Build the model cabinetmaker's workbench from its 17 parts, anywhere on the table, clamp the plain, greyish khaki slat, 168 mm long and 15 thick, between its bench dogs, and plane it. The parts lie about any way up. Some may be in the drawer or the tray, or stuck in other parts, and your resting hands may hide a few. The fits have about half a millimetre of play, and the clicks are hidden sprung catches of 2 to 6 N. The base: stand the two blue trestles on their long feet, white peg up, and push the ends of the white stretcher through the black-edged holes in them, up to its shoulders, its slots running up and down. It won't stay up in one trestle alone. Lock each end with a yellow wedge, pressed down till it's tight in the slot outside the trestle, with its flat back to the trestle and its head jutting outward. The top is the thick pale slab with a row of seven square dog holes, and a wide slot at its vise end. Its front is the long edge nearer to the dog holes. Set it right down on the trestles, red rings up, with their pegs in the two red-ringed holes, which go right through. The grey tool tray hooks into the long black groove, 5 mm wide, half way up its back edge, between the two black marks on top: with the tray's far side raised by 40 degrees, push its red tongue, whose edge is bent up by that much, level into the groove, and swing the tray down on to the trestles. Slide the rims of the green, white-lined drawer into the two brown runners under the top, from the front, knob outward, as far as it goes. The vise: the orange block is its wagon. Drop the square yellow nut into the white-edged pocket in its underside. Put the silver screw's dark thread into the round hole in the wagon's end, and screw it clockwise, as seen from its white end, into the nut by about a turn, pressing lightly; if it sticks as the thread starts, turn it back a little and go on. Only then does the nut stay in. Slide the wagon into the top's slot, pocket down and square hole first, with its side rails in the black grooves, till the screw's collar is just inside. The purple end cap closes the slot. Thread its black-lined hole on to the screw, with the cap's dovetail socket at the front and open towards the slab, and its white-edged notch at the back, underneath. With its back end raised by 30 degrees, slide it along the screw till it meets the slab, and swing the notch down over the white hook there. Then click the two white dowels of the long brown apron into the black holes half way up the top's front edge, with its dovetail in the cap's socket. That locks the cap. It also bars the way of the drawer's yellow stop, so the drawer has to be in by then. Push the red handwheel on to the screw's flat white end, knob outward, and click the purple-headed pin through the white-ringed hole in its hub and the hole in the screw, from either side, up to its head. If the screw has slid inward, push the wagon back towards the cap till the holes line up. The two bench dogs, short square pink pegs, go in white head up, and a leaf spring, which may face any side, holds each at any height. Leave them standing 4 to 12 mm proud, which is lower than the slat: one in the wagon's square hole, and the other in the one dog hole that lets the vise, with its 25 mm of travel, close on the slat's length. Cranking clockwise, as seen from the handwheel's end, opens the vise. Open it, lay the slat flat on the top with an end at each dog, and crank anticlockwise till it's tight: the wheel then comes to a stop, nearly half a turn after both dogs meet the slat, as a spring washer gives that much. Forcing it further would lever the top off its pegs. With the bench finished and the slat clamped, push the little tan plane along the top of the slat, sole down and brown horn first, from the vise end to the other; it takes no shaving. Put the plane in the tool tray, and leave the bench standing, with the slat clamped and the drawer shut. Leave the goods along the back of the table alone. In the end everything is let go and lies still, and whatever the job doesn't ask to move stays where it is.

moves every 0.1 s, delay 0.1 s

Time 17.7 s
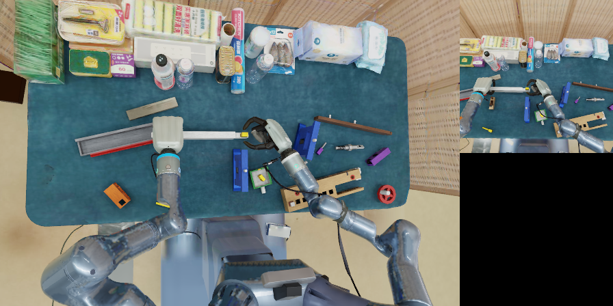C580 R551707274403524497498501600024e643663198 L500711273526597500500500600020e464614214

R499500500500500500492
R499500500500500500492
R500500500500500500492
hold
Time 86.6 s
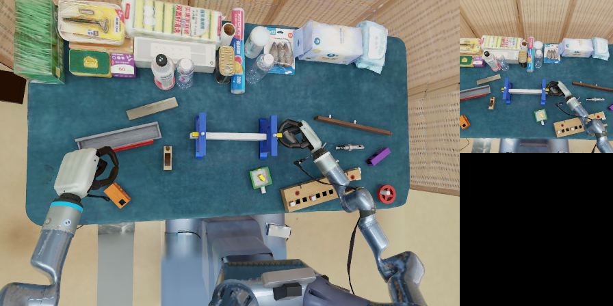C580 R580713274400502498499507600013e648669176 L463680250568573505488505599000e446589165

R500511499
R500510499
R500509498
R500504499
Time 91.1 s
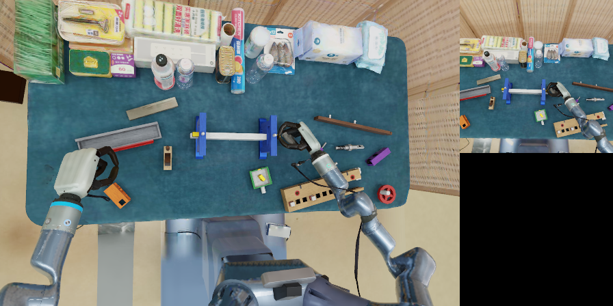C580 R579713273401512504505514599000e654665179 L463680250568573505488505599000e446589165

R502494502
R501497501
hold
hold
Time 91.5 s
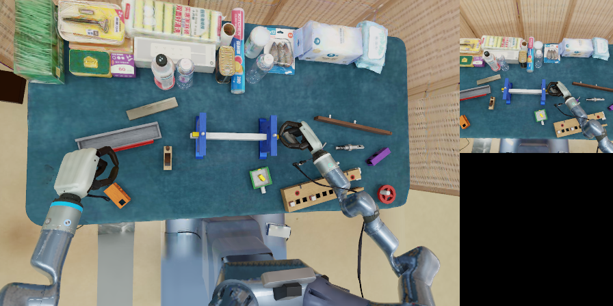C580 R580711274401512504505514599000e656662180 L463680250568573505488505599000e446589165

hold
R509493501
R518486502
R532488491502498493500
R540493479503495487500
R545501469503493482500
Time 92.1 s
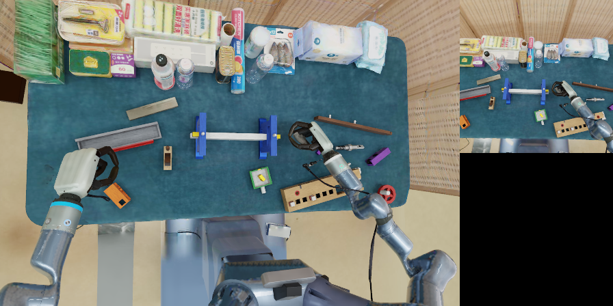C580 R591707270402520501504512599000e664655177 L463680250568573505488505599000e446589165

R547506464504492479500
R546509460505492478500
R545509460505492478500
R544509459504492478500
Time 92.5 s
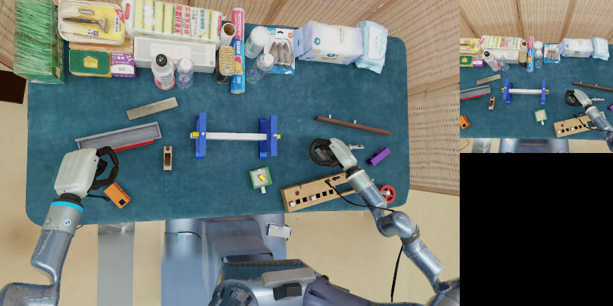C580 R608710257411546494496505600000e672645166 L463680250568573505488505599000e446589165

R544509459504492478500
R544510460505492478500
R544510461505492478500
R541510462504492480500
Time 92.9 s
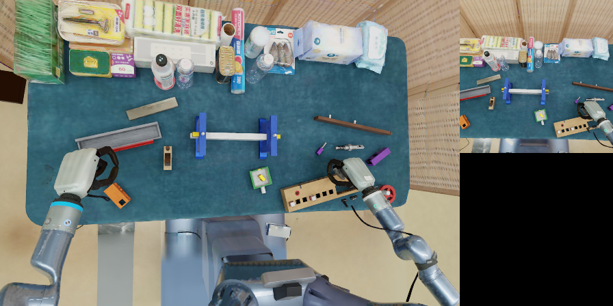C580 R629715239435575489484501599000e672638146 L463680250568573505488505599000e446589165

R538510464504493481500
R520514477503496488500
R504518489501498496500
R498510497
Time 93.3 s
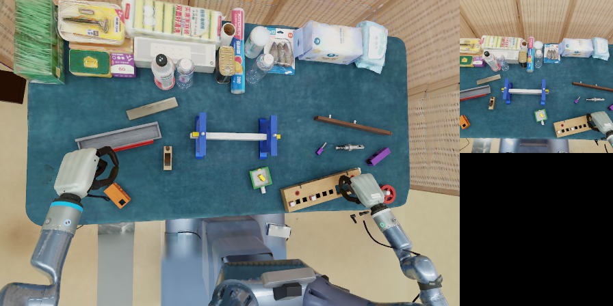C580 R639721228451586488477501597000e666639133 L463680250568573505488505599000e446589165

R500503500
hold
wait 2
R499503501501500500540
R498506501501500500540
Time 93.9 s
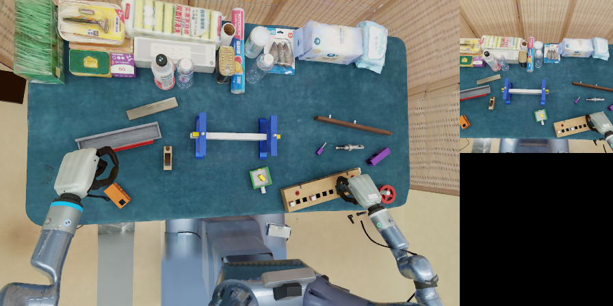C580 R639721228451586488477500597006e665642132 L463680250568573505488505599000e446589165

R496509499500500500540
R496511499500500500540
R495515498500500500540
R495517498500500500540
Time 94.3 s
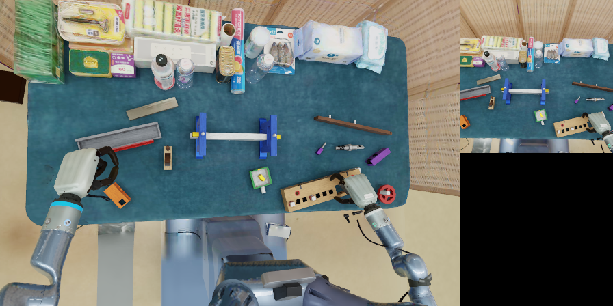C580 R637726228452587489477500597071e662646132 L463680250568573505488505599000e446589165

R495513499500500501527
R497508500500500501512
R499503500500500500505
hold
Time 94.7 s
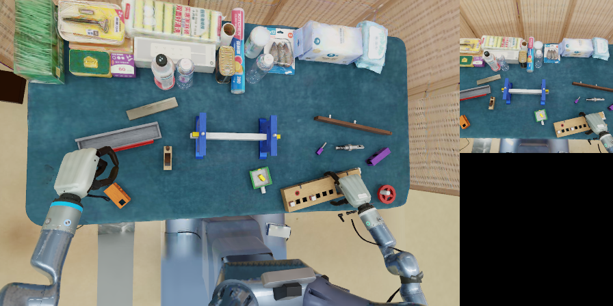C580 R636730228451586488476500597096e659650132 L463680250568573505488505599000e446589165

hold
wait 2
R500500500500500500460
R500500500500500500460
R500500500500500500460
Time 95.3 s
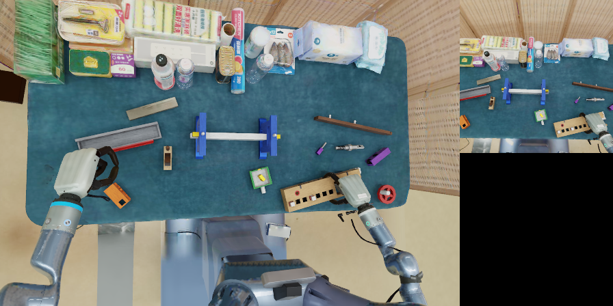C580 R636730228451586488476500597081e659650132 L463680250568573505488505599000e446589165

R500500500500500500460
R500500500500500500460
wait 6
R500491500
R500481500
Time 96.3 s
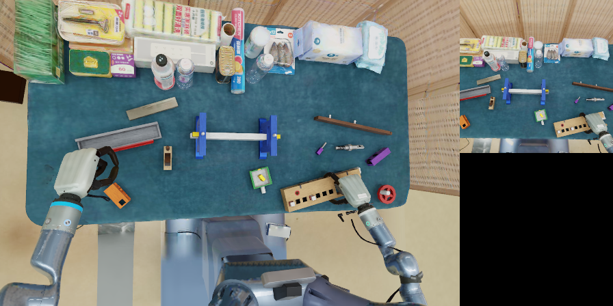C580 R636730228451587488476500597081e660649132 L463680250568573505488505599000e446589165

R493472508
R486469516
R484474517
R488483514
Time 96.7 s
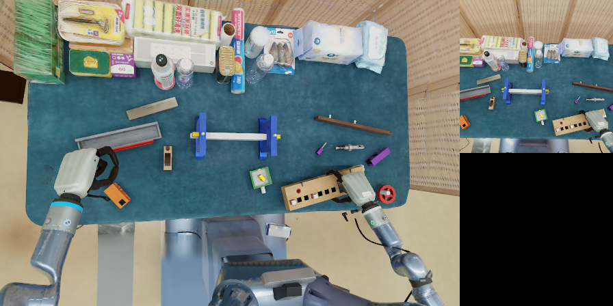C580 R631718232451586488476500597081e669639138 L463680250568573505488505599000e446589165

R494492507
R497496503
hold
R499498501
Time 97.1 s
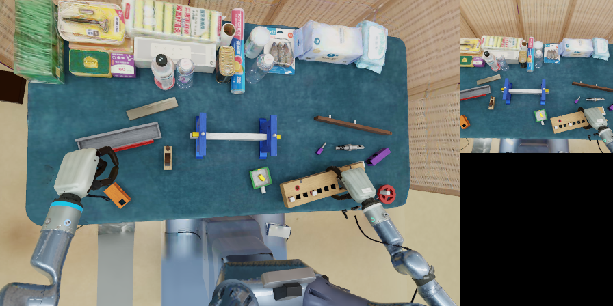C580 R630717234452587488476500597081e672636143 L463680250568573505488505599000e446589165

R499498501
R499498501
R499498501
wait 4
R495492506 L502490505500501500540
R490483511501499500490 L503480509500501501540
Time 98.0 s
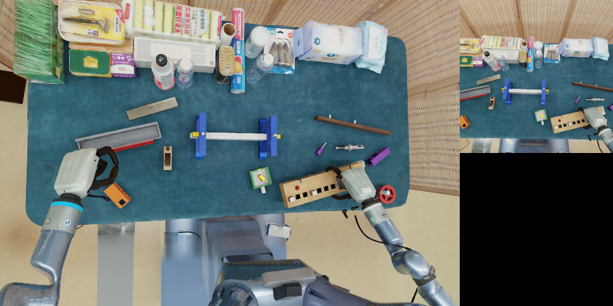C580 R629716234451587488476500597081e673635144 L463679251569572505488505599006e446588165

R484469518506491497490 L506466516501502504540
R482460522511485495490 L510457521501502504540
R477458531515481494490 L528462522501503505540
R472462535516479494490 L542473518501504506539
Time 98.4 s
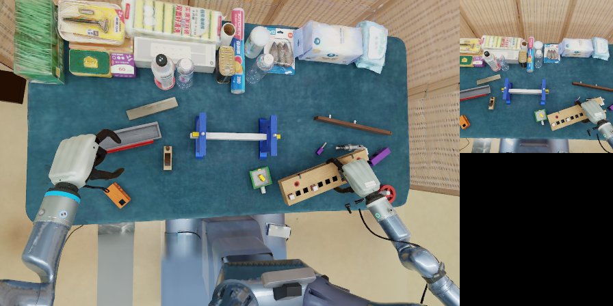C580 R621701244458590493459488591081e676631153 L469664259564577504491503600071e453578168

R468469540515481495490 L553484514500502503525
R466475543514484495490 L554490513500500502510
R464479545503501499490 L563496510499499500500
R464480546493516504490 L570498511499500501500e527484538
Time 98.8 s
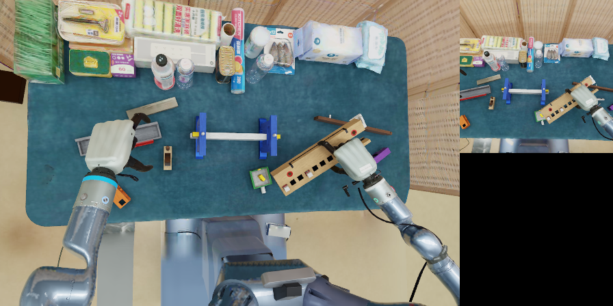C580 R606689261461592499444477579081e674629172 L488660264560580501496501600093e458573174

R467481546489524504490e467443613 L573501510500499503500e530488544
R468482546488527504490e447460597 L574504509499499504500e533492549
R460486525488527504490 L573508506498499504500e538495553
R452490507488527505490 L570510505498499505500e544499553
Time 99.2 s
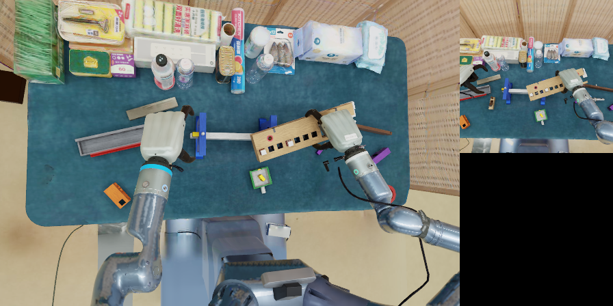C580 R591681278454589500478489597081e658615209 L514659269557582501499499600093e469570189

R455506489489521505490 L562509504499500504500
R462517482492516503490 L555507507500500503500
R477524488496509501490 L556508507501501503500
R483522497 L557509506501502503500
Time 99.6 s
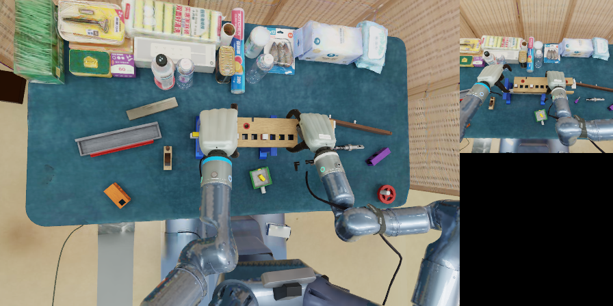C580 R574687271449586500501501600081e637619224 L539663271552585500500500600093e487573207

R494512503 L545521503
R498503503 L533530501500501501500
R500498504 L518531500
R501499503 L511523501
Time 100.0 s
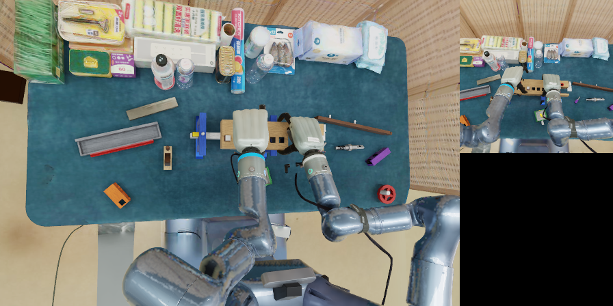C580 R573690272449586500502501600081e633623225 L554673272551586499502500600093e501580216

R501499503 L503512501
R501499503 L500504501
R500499502 L499499502
hold
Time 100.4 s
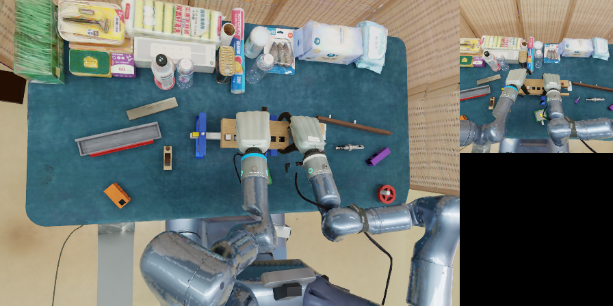C580 R573690272449586501502500600081e633623225 L555677272550586499502500600093e504584219

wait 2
L503512502
L507525503500500499500
L508529500
L507524500
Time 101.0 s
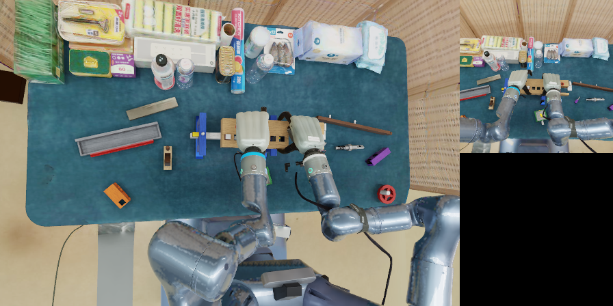C580 R573690272449586501502500600081e633623225 L557684273551586499502500600093e507590222

L506518500
L504514500
L502507500
L501502500
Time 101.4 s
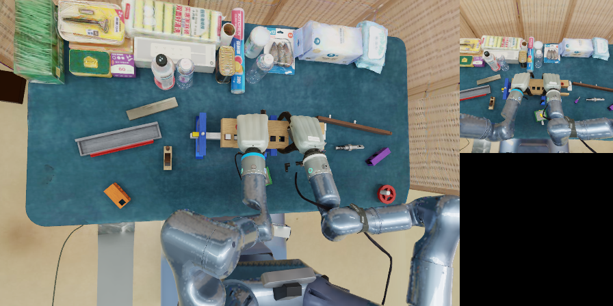C580 R573690272449586501502500600081e633623225 L559690273551586499502500600093e509596224

hold
hold
L500500501500500500460
L500500501500500500460
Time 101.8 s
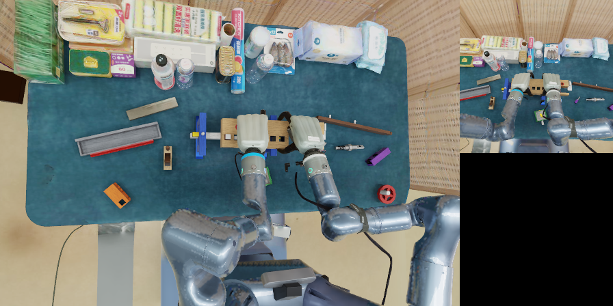C580 R573690272449586501502500600081e633623225 L559690273551586499502500600081e510596225

L500500500500500500460
L500500500500500500460
L500500500500500500460
hold
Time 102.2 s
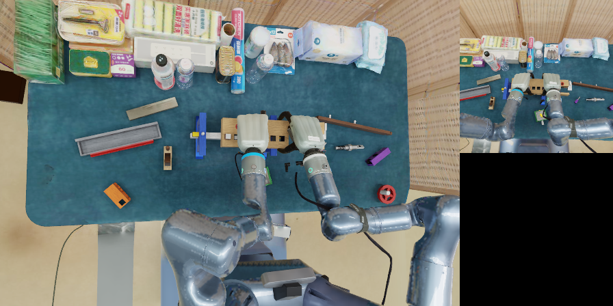C580 R573690272449586501502500600081e633623225 L559690273551586499502500600082e510596225

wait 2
R500500499499500500529
R500500500499500500529
R500500500500500500522
R502502499500500499506 L501498501
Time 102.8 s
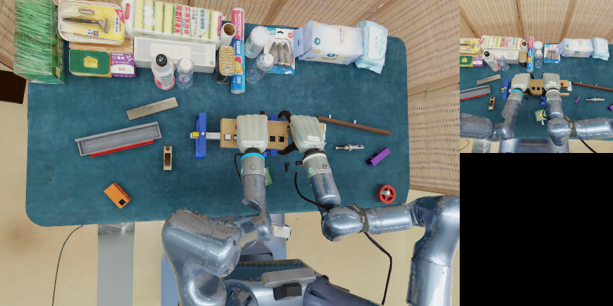C580 R572689273449586501502500600096e632623225 L559691273551586499502501600082e510596225

R502502499 L501498501
R501502499 L501498501
L501498501
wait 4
R503490500
R507479500
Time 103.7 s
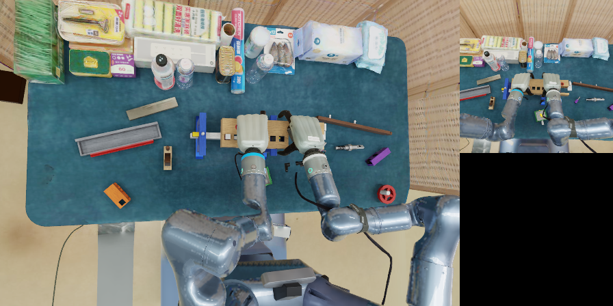C580 R573689272450586500501500600097e633622225 L559690273551586499502500600082e510596225

R522472509
R535473516501499499500
R547479523
R550484527502499499500
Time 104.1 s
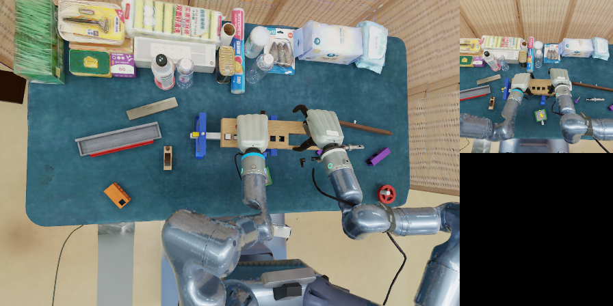C580 R585679277451587500500500600097e645613220 L559690273551586499502500600082e510596225

R554488528502499498500
R554488527502498498500
R556490518502498498500
R558492511502499498500
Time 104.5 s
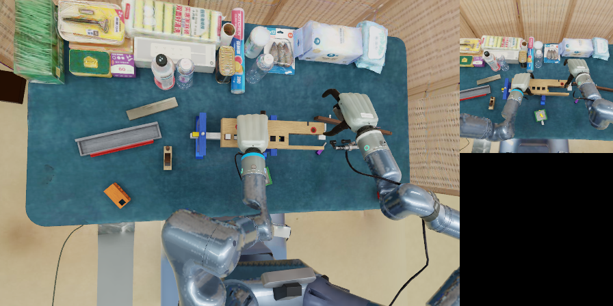C580 R608676287454589501497498600097e660606208 L559690273551586499502500600082e510596225

R558495498502498498500
R557496488502498497500
R554500476502498497500
R550501470502497497500
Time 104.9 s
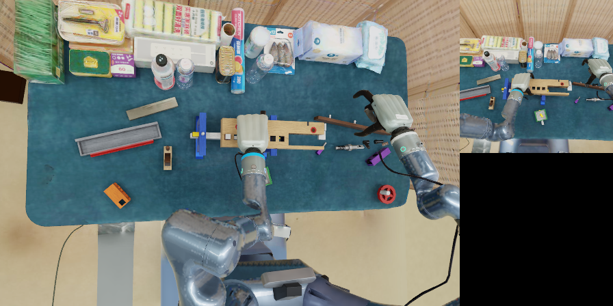C580 R631675283456590502495496600097e671602191 L559690273551586499502500600082e510596225

R546503463502497497500e516492447
R542504460502498497500
R541506457501497496500
R540505457501498497500
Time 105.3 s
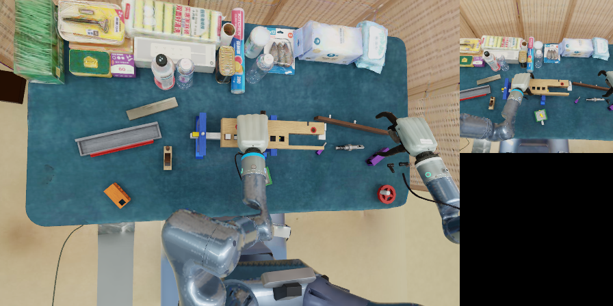C580 R648677270459591503493494600097e677601172 L559690273551586499502500600082e510596225

R537505461501498498500
R532506464
R524504473501498499500
R517503481
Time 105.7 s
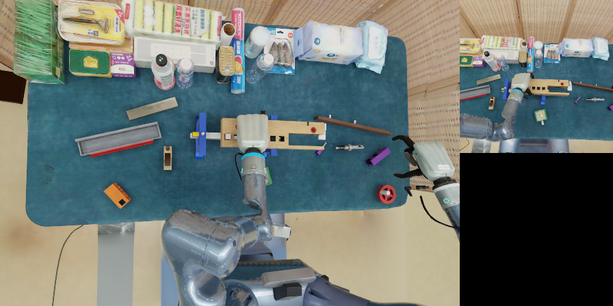C580 R663679254462592503490493599097e677605151 L559690273551586499502500600082e510596225

R507501491
R502500497
hold
hold
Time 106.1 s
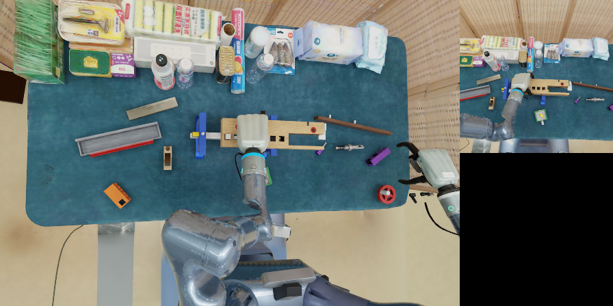C580 R666680251462592503490493599097e676607146 L559690273551586499502500600082e509596225

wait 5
L490498499
L480496498
L464494497
L454492495500499501490
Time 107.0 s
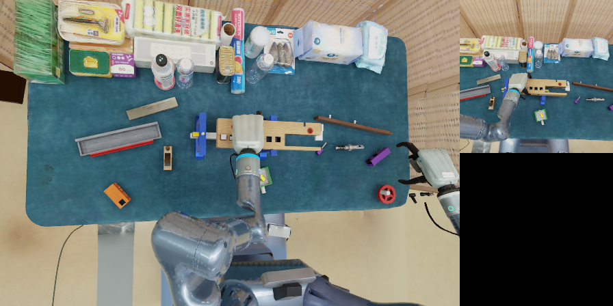C580 R666680251462592503489492599097e676607146 L552688272551586499502500600082e503594224

L452494496
L455498496500499501490
L475510496
L493520497
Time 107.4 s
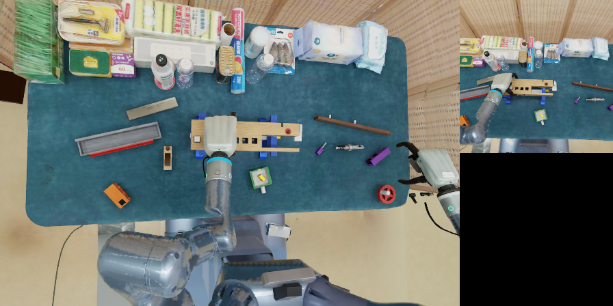C580 R666680251462592503489492599098e676607146 L536687271550587500500499600082e492591222

L502515497
L499505498
hold
hold
